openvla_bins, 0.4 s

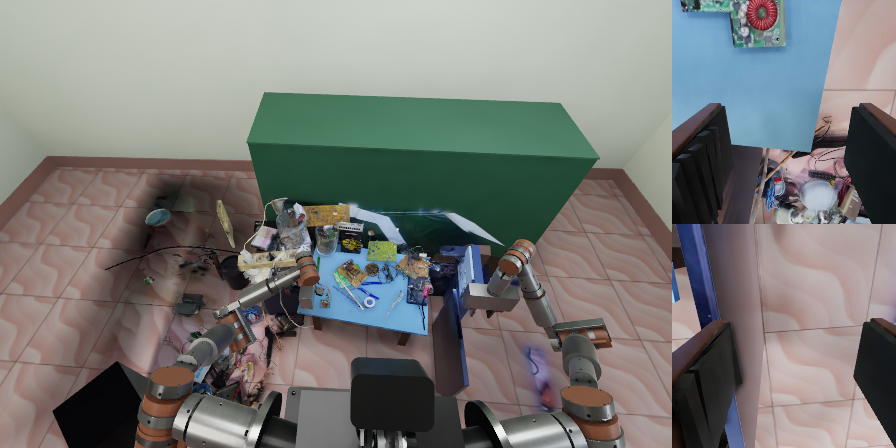R 487 298 1094, 5 66 75, 99 7 -12, 47. L -97 287 1245, 2 63 77, -7 77 -63, 44. Camera 1229, -1 -63 -78

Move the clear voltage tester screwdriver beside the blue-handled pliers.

44 110 138 132 177 140 127 100 127 105 128 128 128 157
